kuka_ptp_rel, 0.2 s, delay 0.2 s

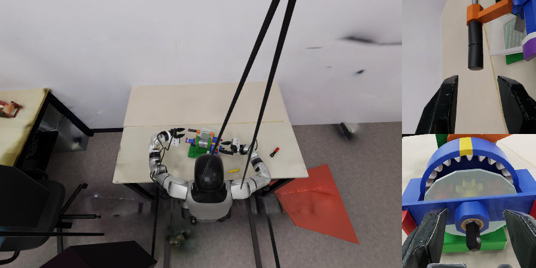R joints -37 -56 40 18 56 -11 63, 299 -86 100, 16 96 -23, 98 -17 -4, 49. L joints -45 50 -4 37 -1 -53 -65, 367 151 172, 49 -80 -35, -49 8 -87, 33. Camera -179 24 1119, 49 2 -87, 1 -100 -1

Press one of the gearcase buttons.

R: PTP_REL {A1 0.60, A2 -1.39, A3 -0.82, A4 1.00, A5 1.03, A6 -0.72, A7 2.29}
R: GRIP(53.0)
L: GRIP(31.7)
